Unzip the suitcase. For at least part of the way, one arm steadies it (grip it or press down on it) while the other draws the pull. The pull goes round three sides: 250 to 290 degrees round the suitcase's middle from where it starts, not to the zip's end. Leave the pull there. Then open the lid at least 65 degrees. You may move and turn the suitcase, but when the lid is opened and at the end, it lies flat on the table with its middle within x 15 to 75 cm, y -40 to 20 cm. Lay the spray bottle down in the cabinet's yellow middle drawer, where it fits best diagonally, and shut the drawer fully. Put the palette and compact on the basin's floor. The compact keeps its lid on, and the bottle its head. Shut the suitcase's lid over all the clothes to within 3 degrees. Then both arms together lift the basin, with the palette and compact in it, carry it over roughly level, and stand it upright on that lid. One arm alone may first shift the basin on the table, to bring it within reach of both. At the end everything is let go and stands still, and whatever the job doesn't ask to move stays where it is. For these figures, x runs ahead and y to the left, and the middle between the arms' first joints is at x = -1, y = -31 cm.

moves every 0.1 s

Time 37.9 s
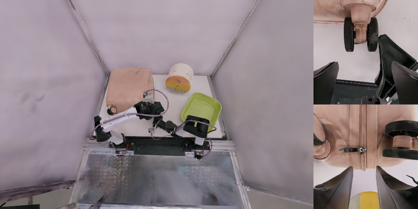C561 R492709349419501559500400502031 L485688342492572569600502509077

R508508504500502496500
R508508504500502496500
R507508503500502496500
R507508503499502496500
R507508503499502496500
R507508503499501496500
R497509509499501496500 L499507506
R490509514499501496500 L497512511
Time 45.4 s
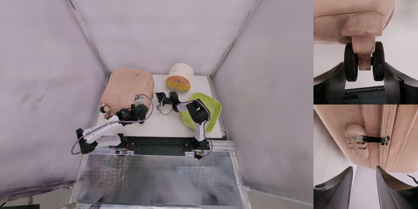C561 R499715395410522537481402511032 L469694341507570571599505485048

R507480461503507504500 L472513468487530526490
R505484457502508504500 L468514468485530527490
R504489466502507503500 L472514470485527525490
R500490467502507503500 L470513471483526524490
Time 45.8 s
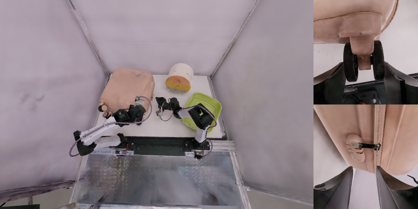C561 R498713382410520539483402510032 L463694338506573568595517473049

R499490469502509503500 L467512471481526524490
R500491470501508503500 L468512472480525523490
R496490468501508503500 L465512470478526523490
R497489473502509503500 L464511470477526522490
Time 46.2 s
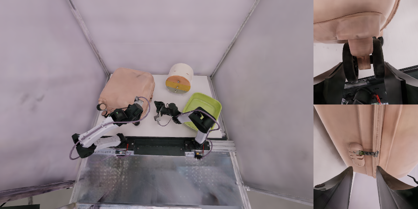C561 R495712371411519542483402509032 L458694337506578562591522464050

R497491474501510503500 L464510470477525521490
R499493480501509503500 L468510471479524520490
R502493486501509503500 L471509472480523518490
R504493491501509503500 L474508473481522516490
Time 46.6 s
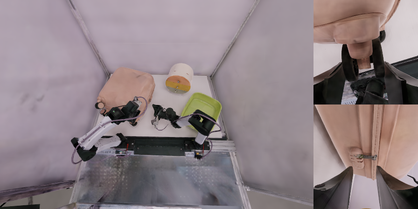C561 R492712364413519546484402509032 L452695336505583555586524456051

R504493490500508502500 L475508473481522515490
R503493489500506502500 L476508474482521514490
R504493491500506503500 L478507474483521513490
R505496492500506502500 L479507475483520513490
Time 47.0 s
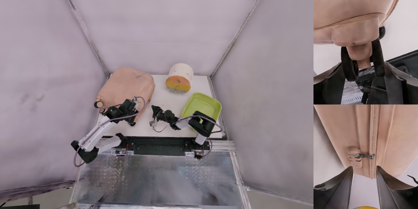C561 R490711361415518549485402509032 L449695335506586550584523450051

R505498492500506502500 L480507475484520512490
R504497491500505502500 L481507476484520512490
R505496493500505502500 L483507476485519511490
R506496496500504502500 L485506477486518511490
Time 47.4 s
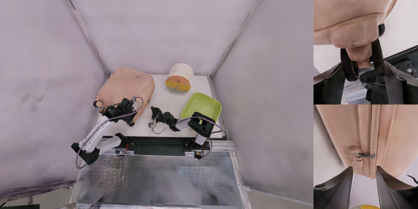C561 R489711358416518551484402509032 L447695335506588547582522447051

R507497498500504502500 L487506477487517511490
R508496499500503502500 L488506478487517511490
R507497498500503502500 L489506478488516510490
R507497498500502502500 L489506478488516510490
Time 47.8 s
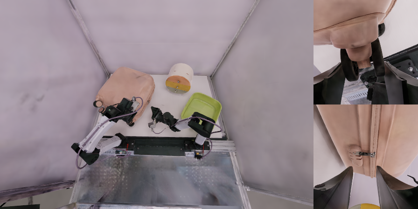C561 R489711359416518552485402509032 L446695334506588546581523446051

R506497498 L489506478488516510490
R506497498 L489506478488516510490
R506497498 L489506478488516510490
R506497498 L489506478488516510490
R506497498 L489506478488516510490
R506497498 L489506478488515510490
R506497498 L490506479488514509490
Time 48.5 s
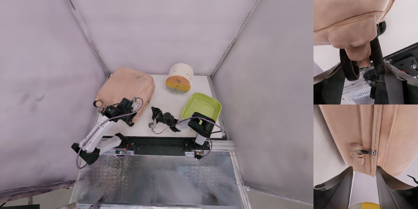C561 R490712358417518552485402509032 L446695334506589545578524442052

R503494499 L491506480489511508490
R501494499 L491506481490510507490
R500496499 L491507481490509506490
R500497499 L491507481490509506490
